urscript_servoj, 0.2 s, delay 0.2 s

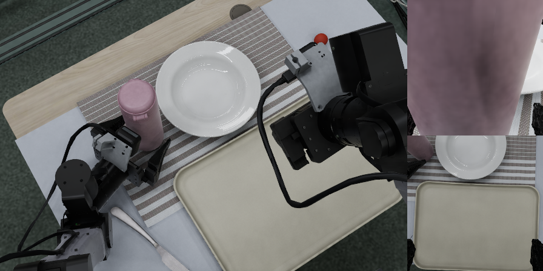R joints -13 78 100 -85 -6 -13, 275 -268 304, 46 2 -89, 3 -100 0, 94. L joints -23 137 71 55 41 9, 473 -96 55, 41 -90 -14, -91 -41 -1, 94. Camera 116 -6 956, 30 -19 -93, -52 -85 0
servoj([-0.2191, 1.3549, 1.7412, -1.4875, -0.1077, -0.2260]) # right
rq_move(0) # right
servoj([-0.4067, 2.3994, 1.2393, 0.9666, 0.7237, 0.1489]) # left
rq_move(0) # left

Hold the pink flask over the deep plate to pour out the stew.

servoj([-0.4096, 2.3991, 1.2456, 0.9250, 0.6899, 0.1476]) # left
